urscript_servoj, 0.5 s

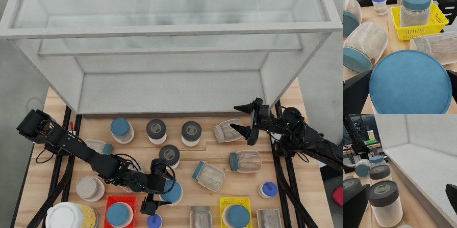R joints -30 1 2 -5 -14 9, 82 -238 184, 27 96 -7, 94 -28 -18, 80. L joints -26 102 61 6 -13 -9, -186 4 145, -15 -81 -56, -98 18 0, 76. Camera -300 -21 1051, 41 3 -91, 1 -100 -2
servoj([-0.5279, 0.0243, 0.0278, -0.0853, -0.2467, 0.1557]) # right
rq_move(0) # right
servoj([-0.4498, 1.7850, 1.0641, 0.1094, -0.2217, -0.1653]) # left
rq_move(14) # left

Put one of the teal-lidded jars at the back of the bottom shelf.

servoj([-0.4178, 1.6816, 1.1689, -0.1093, -0.2838, -0.2153]) # left
rq_move(145) # left
